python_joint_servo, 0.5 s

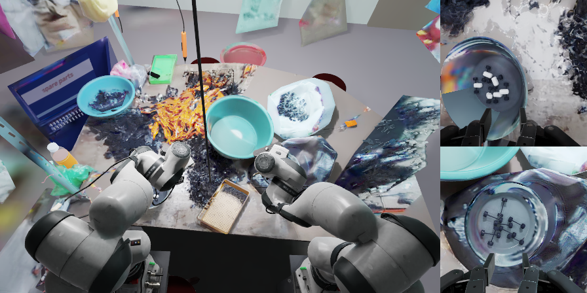R joints -9 -24 44 -157 -23 146 37, 394 -226 207, 39 -32 -86, 17 -90 41, 40. L joints 11 -25 -41 -160 5 136 -26, 338 289 175, 9 34 -94, -6 -94 -34, 40. Camera -176 13 1264, 55 3 -83, 3 -100 -1
right.servo_j([-0.158, -0.417, 0.768, -2.748, -0.404, 2.554, 0.647])
right.gripper.move(0.040)
left.servo_j([0.189, -0.442, -0.709, -2.795, 0.092, 2.372, -0.462])
left.gripper.move(0.040)

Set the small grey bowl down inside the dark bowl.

right.servo_j([-0.382, -0.055, 1.064, -2.527, -0.766, 2.364, 0.986])
left.servo_j([0.306, -0.220, -0.861, -2.681, 0.255, 2.345, -0.661])
